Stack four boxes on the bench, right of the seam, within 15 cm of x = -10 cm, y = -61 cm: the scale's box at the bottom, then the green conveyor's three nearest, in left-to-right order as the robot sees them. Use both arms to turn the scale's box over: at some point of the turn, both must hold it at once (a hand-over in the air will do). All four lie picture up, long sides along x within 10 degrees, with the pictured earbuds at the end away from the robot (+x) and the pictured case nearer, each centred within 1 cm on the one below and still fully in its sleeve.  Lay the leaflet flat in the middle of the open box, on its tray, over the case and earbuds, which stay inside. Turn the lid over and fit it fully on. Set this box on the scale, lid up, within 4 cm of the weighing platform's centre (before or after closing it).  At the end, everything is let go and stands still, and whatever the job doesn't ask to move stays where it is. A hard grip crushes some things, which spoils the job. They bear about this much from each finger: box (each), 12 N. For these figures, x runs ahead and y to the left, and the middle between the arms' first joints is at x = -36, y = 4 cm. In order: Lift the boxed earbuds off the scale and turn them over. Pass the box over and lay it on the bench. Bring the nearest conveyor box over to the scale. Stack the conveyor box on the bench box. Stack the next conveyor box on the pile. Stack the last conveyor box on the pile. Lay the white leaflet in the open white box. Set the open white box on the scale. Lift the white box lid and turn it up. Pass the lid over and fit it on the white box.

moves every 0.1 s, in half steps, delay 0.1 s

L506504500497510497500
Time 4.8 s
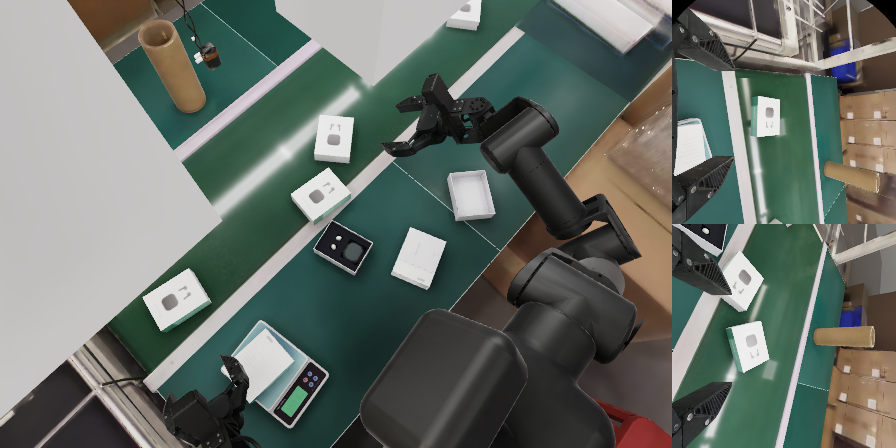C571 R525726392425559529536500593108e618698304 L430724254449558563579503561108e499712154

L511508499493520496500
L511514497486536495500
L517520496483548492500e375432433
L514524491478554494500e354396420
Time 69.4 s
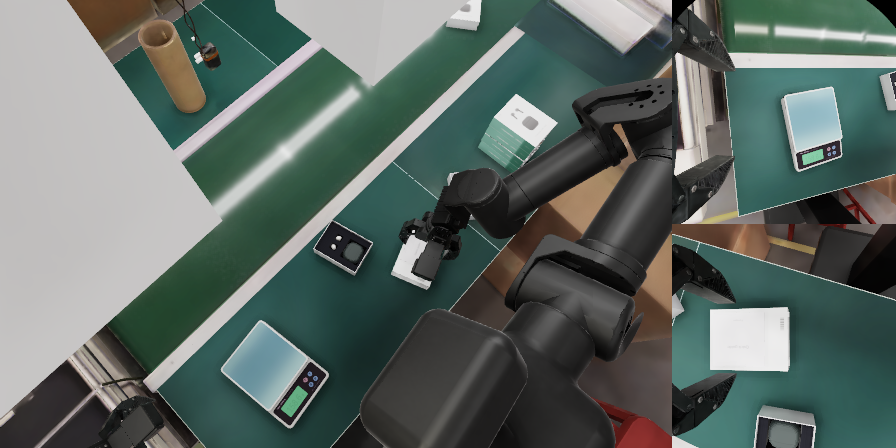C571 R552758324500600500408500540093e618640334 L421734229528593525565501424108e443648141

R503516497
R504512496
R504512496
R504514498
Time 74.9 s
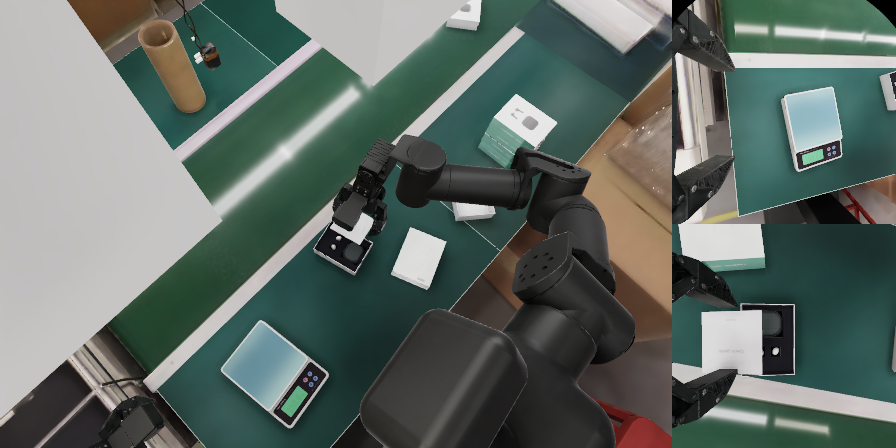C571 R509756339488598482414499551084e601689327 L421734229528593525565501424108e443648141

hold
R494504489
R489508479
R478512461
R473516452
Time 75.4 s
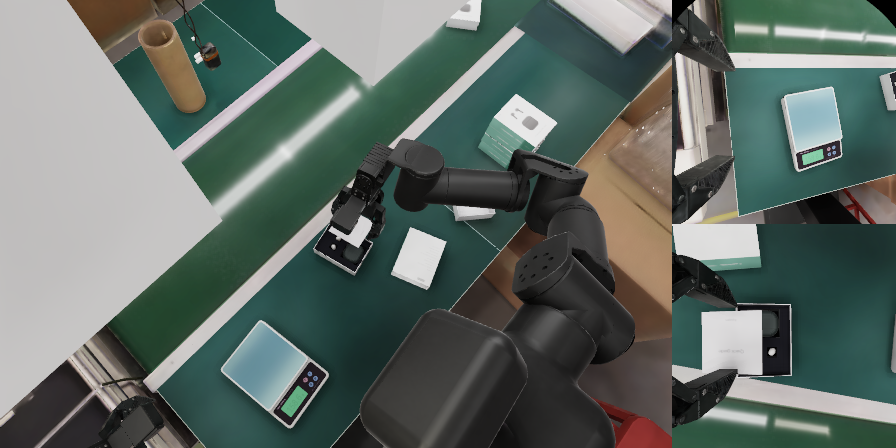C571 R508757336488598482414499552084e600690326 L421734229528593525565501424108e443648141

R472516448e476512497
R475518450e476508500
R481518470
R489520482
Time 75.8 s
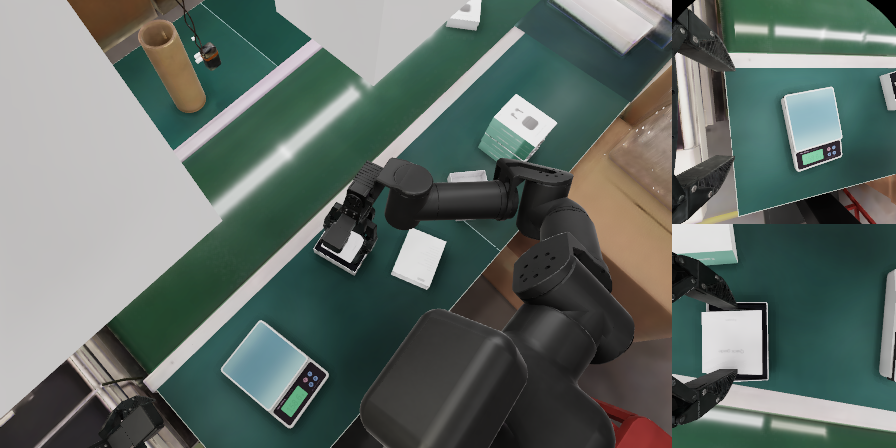C571 R503761327488598482414499551084e597692325 L421734229528593525565501424108e443648141

R497518497
R500516500
R503512503
R506510503
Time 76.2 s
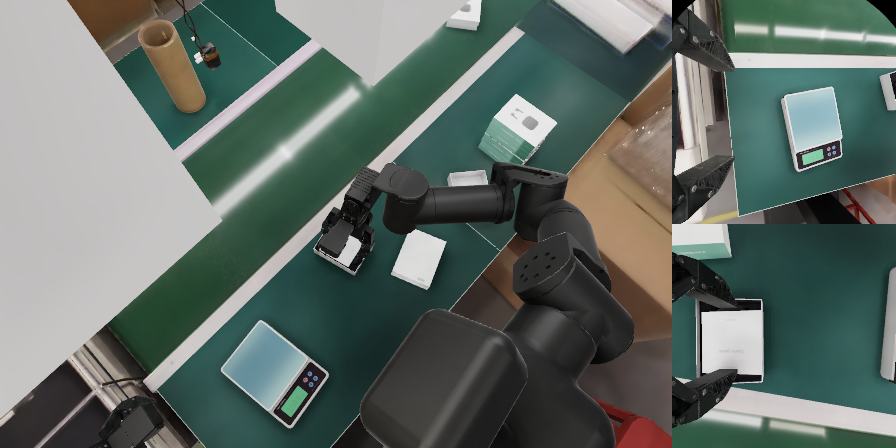C571 R502763327488598482414498551084e596693325 L421734229528593525565501424108e443648141

R504508504
R506504508e500490508
R506500508e502488510
R505500510
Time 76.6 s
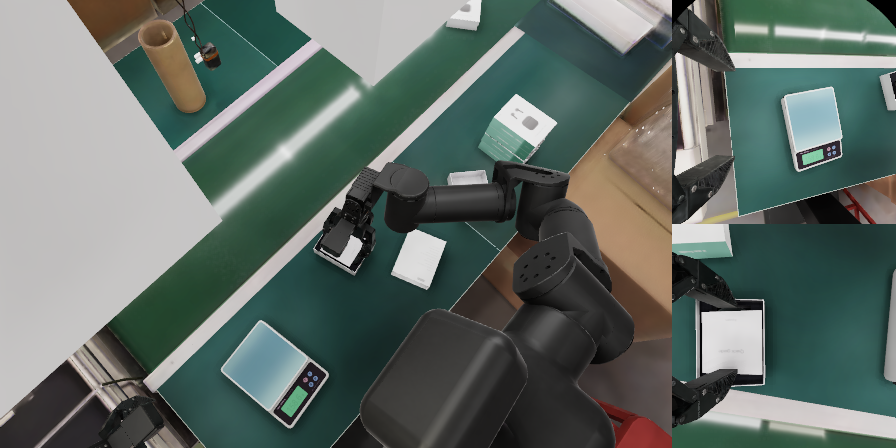C571 R503765328488598482414499551084e596693325 L421734229528593525565501424108e443648141

R503500506
R503500506
R503500506
R502500507
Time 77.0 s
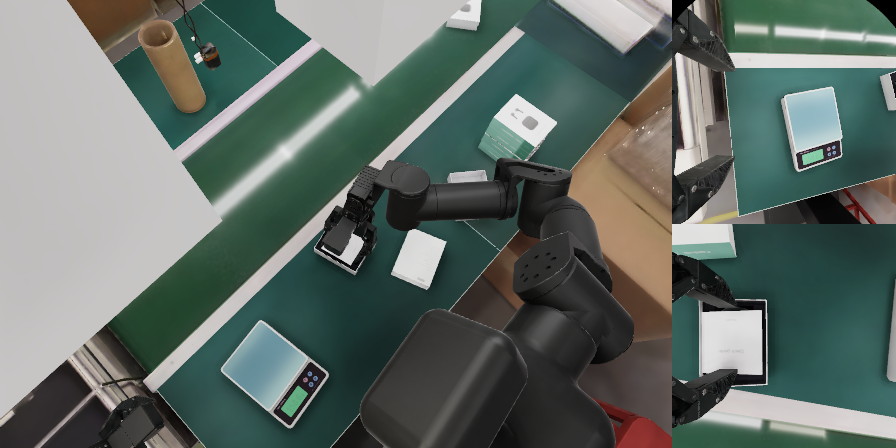C571 R504765328488598482414499551084e597692326 L421734229528593525565501424108e443648141

R502500507501500499525
R502500507501502499525
R502500504500500500520
R501500501500500500508
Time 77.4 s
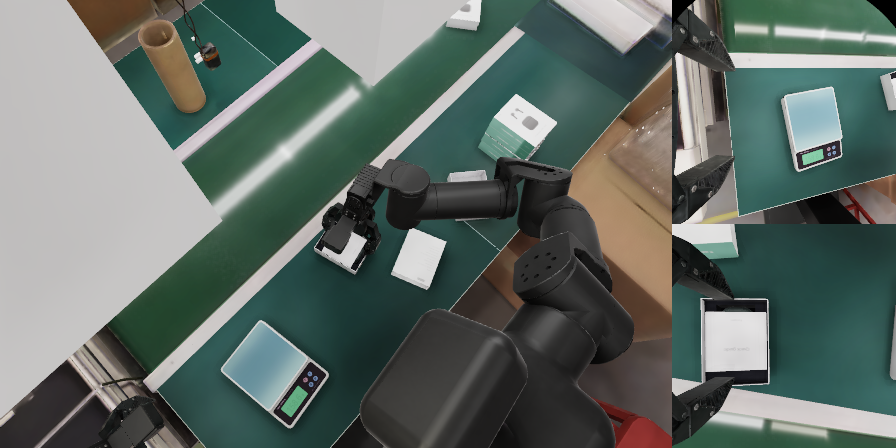C571 R504765329488598482414499551104e597692326 L421734229528593525565501424108e443648141

hold
hold
hold
hold
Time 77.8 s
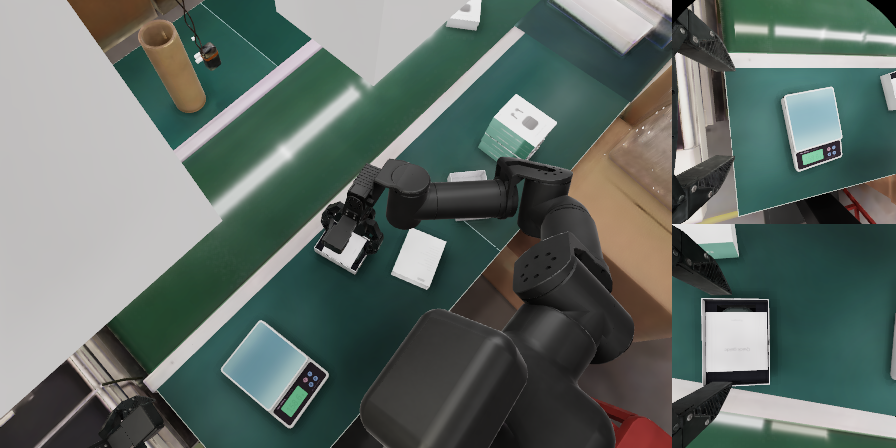C571 R504765329488598482414499551108e597691326 L421734229528593525565501424108e443648141

R500498500500488500500
R500496500500478500500
R500492503501462499500
R500488500501450499500
R497486503503442500500
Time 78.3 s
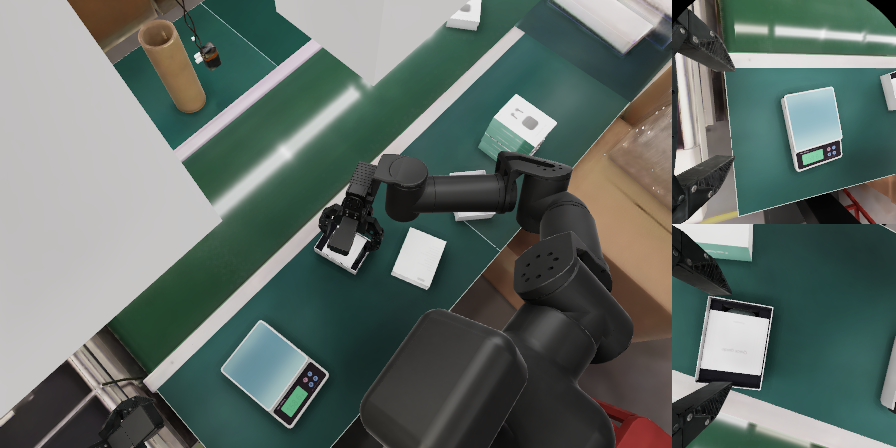C571 R504764328492598480405499532108e595690328 L421734229528593525565501424108e443648141

R497486506503436500500
R495486506503434500500
R493484505503434500500
R492484503503436500500
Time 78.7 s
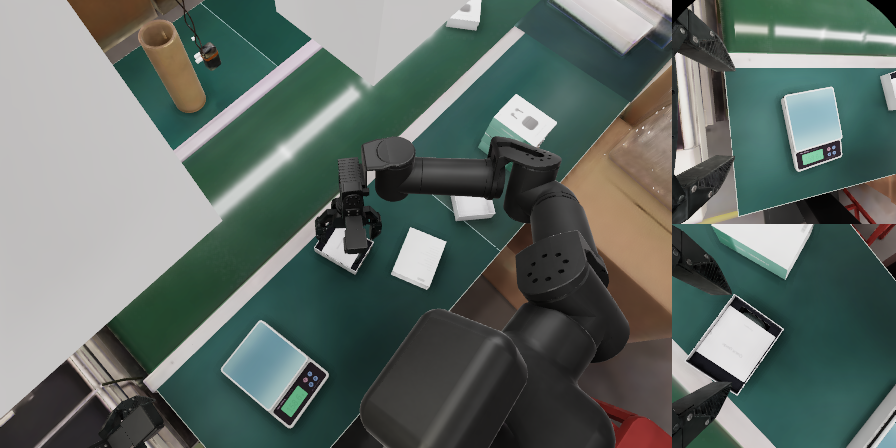C571 R505761328502598480401499485108e588686332 L421734229528593525565501424108e443648141

R492486503501436501500e437472522
R492488503501434501500e433468521
R493486507503434500500
R492486503503438500500
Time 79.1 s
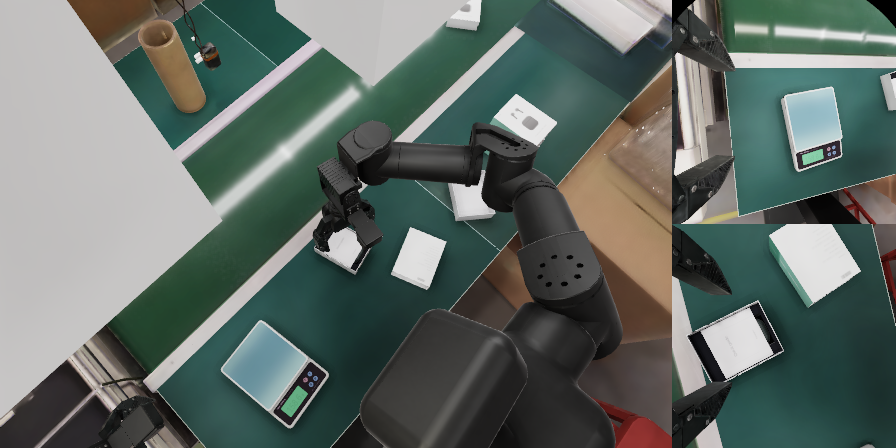C571 R504759329510598484419499441108e576682336 L421734229528593525565501424108e443648141

R492488503501444501500
R494492503501456501500e452470508
R494496503501468501500e464466510
R497496506503484500500
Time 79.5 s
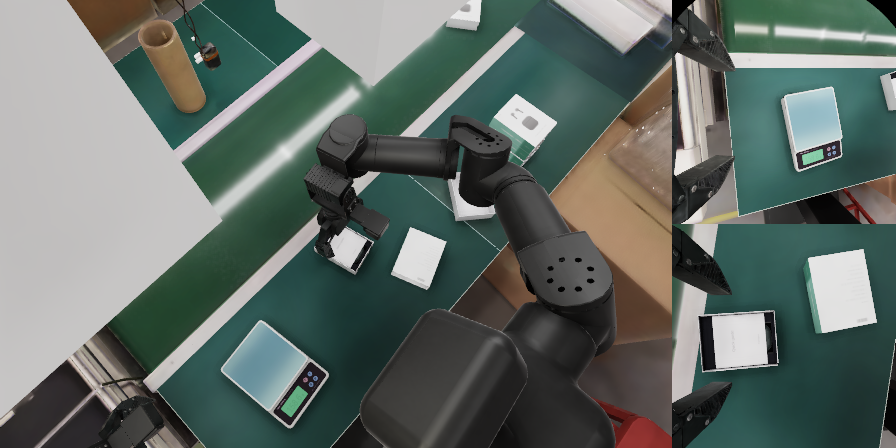C571 R503757328514598489446499416108e565678336 L421734229528593525565501424108e443648141

R499498504
hold
hold
R501520499
R504542496
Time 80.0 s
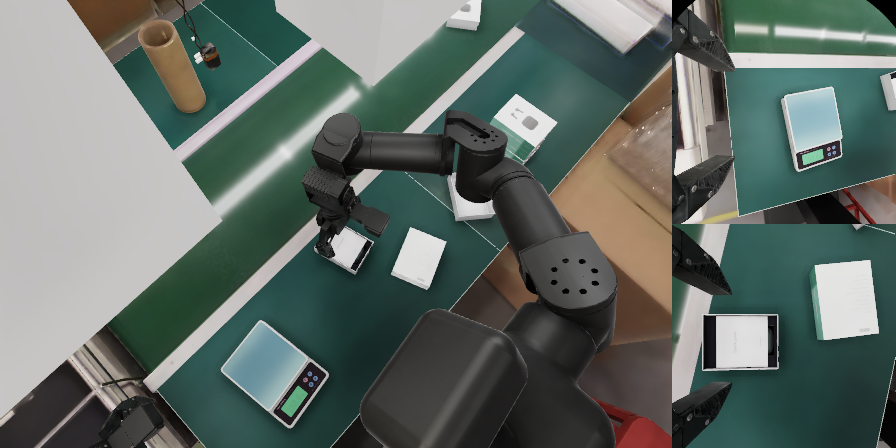C571 R503757329514599491449500414108e563676337 L421734229528593525565501424108e443648141

R507544490
R505536491
R503530494
R504530493
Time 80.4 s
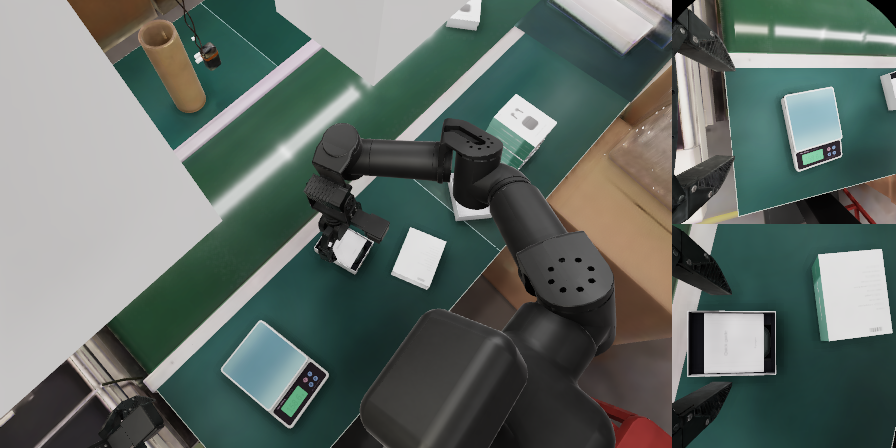C571 R504765329515599491449500414108e562679335 L421734229528593525565501424108e443648141

R505528494
R505528494e497502497
R501520496499500499495e494498500
R503512500501500499495
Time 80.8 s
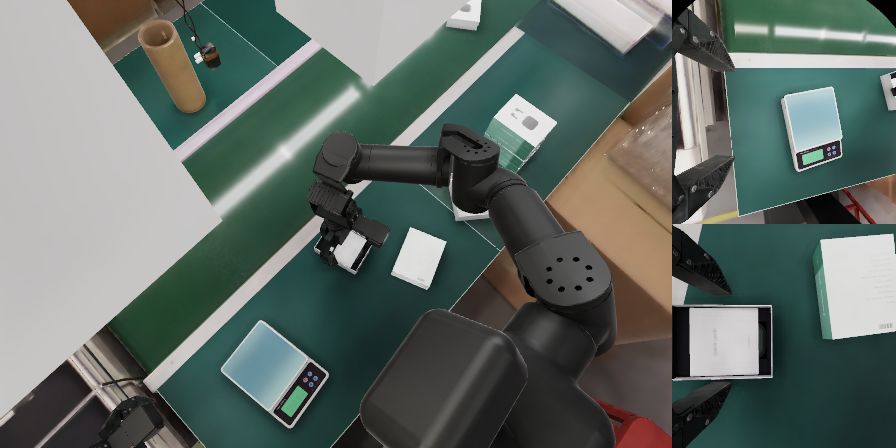C571 R505771327515598491449499414108e562681334 L421734229528593525565501424108e443648141

R500504500500500500494
R501502499500500500494
R501502501500500500494
R500502500500500500494
